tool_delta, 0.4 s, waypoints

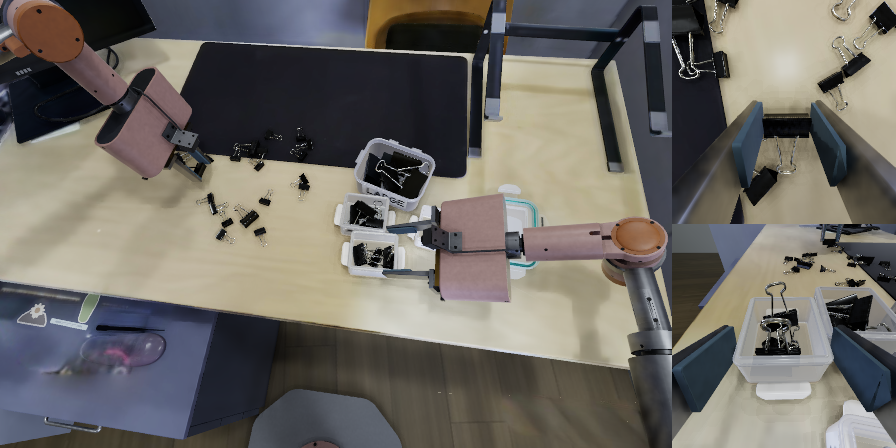R 56 524 181, -89 44 12, 13 -1 99, 64. L -284 530 349, 25 97 -7, -25 -1 -97, 31. Camera 569, -6 91 40, 100 6 0

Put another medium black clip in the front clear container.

R498499500500500500495 L580517482501500497495
